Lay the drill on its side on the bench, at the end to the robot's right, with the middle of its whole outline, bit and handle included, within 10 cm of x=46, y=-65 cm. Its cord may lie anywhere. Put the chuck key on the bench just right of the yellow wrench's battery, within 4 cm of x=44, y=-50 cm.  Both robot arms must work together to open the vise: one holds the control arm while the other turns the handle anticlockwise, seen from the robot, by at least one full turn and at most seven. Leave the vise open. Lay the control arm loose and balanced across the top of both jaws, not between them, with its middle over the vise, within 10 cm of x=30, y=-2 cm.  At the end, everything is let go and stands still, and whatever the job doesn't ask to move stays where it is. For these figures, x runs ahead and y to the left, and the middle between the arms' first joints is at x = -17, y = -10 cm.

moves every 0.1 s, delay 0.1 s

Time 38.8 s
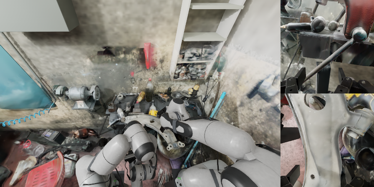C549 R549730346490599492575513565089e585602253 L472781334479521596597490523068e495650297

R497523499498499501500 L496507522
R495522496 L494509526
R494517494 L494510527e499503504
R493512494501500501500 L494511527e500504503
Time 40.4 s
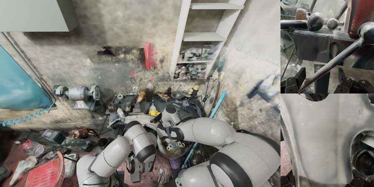C549 R547746345499600498575502566089e580602264 L470784345480521596597490523068e496651296

R505500498
R505500498
R503499498
R502499499
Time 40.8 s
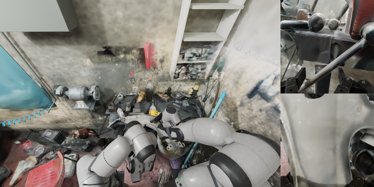C549 R548746345499600499575502566089e580602264 L469784345479521595597490524068e496651296

R501498499
R500498500
hold
hold
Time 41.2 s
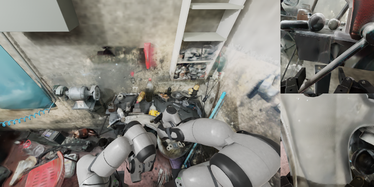C549 R548746345499600499575501566089e580602264 L469784345479521595597490524068e496651296

hold
hold
hold
R500500500500500500494 L502502499500500500460
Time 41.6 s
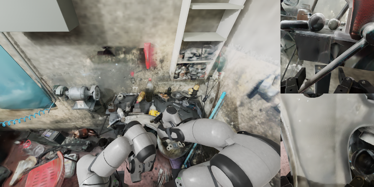C549 R548746345499600499575501566089e580602263 L469784345479521595597490524068e496651296

R500500500500500500494 L504504499500501500460
R500499501500500500494 L511508498499502500460
R499497500 L517511498498503500460
R498495504 L530515497498506500460e510507487
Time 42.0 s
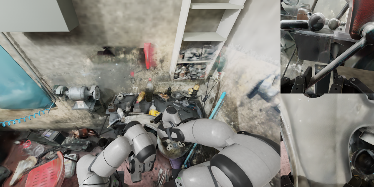C549 R548746345499600499575501566085e580602263 L470784345479522595597490524042e496651295

R498493507 L541516497498508499462e513508482
R497490512 L550513496498511499467
R496486518 L557509496499513499471
R495483523 L560499496502510486475
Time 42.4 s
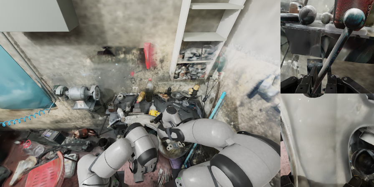C549 R548746345499600499575501566085e580602263 L479788345484524596597489520023e498651292

R495479528 L562490496504507472479e506494478
R494476533 L558475497507504457482e501486480
R493474538 L554462498508502447484
R493472540 L543449499510500442484
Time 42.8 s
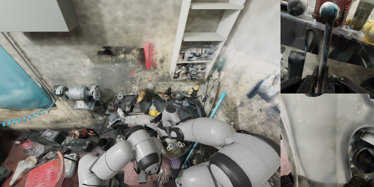C549 R548746344501600496575502566085e580602264 L494787345492524597592464516016e500651288

R492471543504501501500 L533440500511498439484
R492471543505501501500 L517436501511496437490
R492471544506501502500 L504436502510495436490
R492471544507501502500 L493439502509494436490
